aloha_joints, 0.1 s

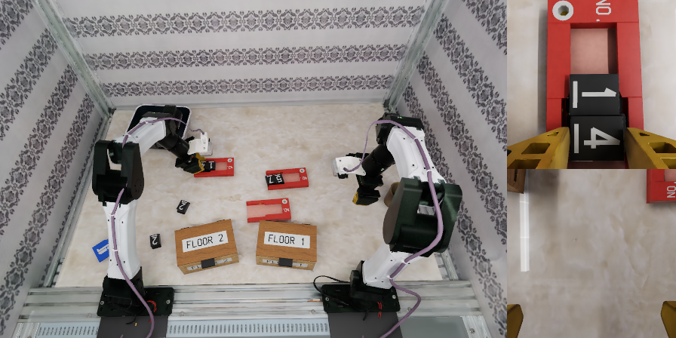R joints -11 95 78 -78 -18 -105, 279 -307 134, -2 32 -95, 100 6 0, 88. L joints -8 131 103 -57 31 81, 439 159 34, 0 -51 -86, -100 -1 1, 33. Camera -167 -41 893, 56 2 -83, -1 -100 -3
[-0.146, 2.286, 1.797, -0.999, 0.547, 1.411, 0.36, -0.192, 1.650, 1.361, -1.364, -0.322, -1.831, 0.94]

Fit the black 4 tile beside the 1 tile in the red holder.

[-0.151, 2.291, 1.794, -0.987, 0.547, 1.402, 0.29, -0.192, 1.650, 1.361, -1.364, -0.322, -1.831, 0.94]
